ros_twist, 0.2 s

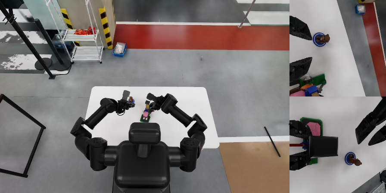R 507 -40 99, 17 48 -86, 96 -29 3, 28. L 547 124 129, 60 -24 -76, -38 -93 0, 47. Camera -189 -4 1384, 54 0 -84, 1 -100 1

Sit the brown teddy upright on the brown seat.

right_twist: {linear: {x: 0.000, y: 0.000, z: 0.000}, angular: {x: 0.00, y: 0.00, z: 0.00}}
right_gripper: {position: 0.025}
left_twist: {linear: {x: 0.101, y: 0.048, z: -0.063}, angular: {x: -0.05, y: -0.14, z: -0.13}}
left_gripper: {position: 0.048}
